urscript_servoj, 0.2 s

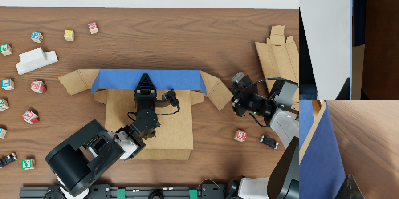R joints -21 91 40 -10 -52 -53, 340 -241 106, 57 61 -55, 72 -69 -1, 0. L joints -49 107 31 74 -48 89, 365 36 165, 100 1 -4, -4 0 -100, 2. Camera 40 41 903, 32 -2 -95, 0 -100 2
servoj([-0.3590, 1.5887, 0.7019, -0.1727, -0.9090, -0.9179]) # right
rq_move(255) # right
servoj([-0.8583, 1.8664, 0.5480, 1.2866, -0.8414, 1.5512]) # left
rq_move(248) # left

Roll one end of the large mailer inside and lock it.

servoj([-0.2488, 1.4779, 0.5798, -0.0864, -0.8403, -0.7720]) # right
rq_move(146) # right
rq_move(255) # left
